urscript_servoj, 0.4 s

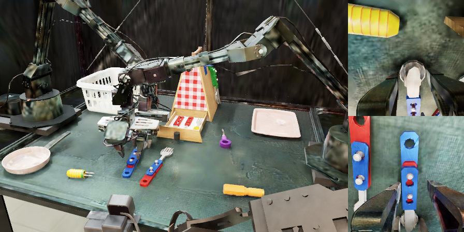R joints 14 48 -34 -1 74 -86, -131 72 34, 0 2 -100, -19 98 2, 35. L joints 1 21 22 -15 48 -87, -34 85 15, -21 -4 -98, 17 -99 0, 34. Camera -727 -251 432, 87 29 -40, 32 -95 0
servoj([0.2510, 0.8432, -0.5867, -0.0203, 1.2904, -1.5091]) # right
rq_move(114) # right
servoj([0.0249, 0.3585, 0.3853, -0.2558, 0.8422, -1.5178]) # left
rq_move(118) # left

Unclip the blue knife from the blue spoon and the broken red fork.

servoj([0.2468, 0.8526, -0.5770, -0.0204, 1.2863, -1.5013]) # right
rq_move(111) # right
rq_move(140) # left
